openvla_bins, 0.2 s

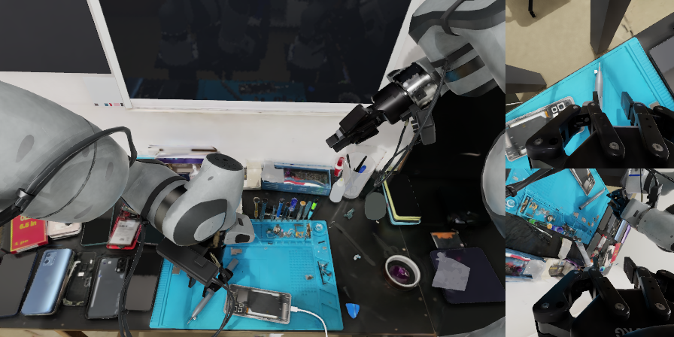R 181 -54 722, -76 57 32, -50 -19 -85, 40. L -123 273 758, -22 84 50, -84 -42 34, 36. Camera 827, 2 -66 -75

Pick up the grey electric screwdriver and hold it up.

120 128 114 161 114 98 115 132 141 143 125 129 130 105
